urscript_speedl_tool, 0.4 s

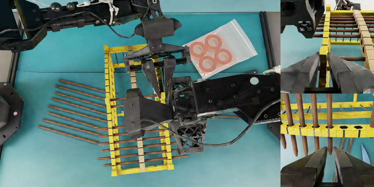R 83 518 94, -5 100 3, -10 -4 99, 7. L 49 504 156, 15 31 -94, -99 2 -15, 9. Camera 694, -1 96 29, 100 1 0

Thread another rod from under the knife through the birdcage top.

speedl(in_tool([-0.018, 0.000, -0.011, 0.00, 0.00, 0.00]), a=5) # right
rq_move(172) # right
speedl(in_tool([0.001, 0.001, -0.001, 0.00, 0.00, 0.00]), a=5) # left
rq_move(255) # left
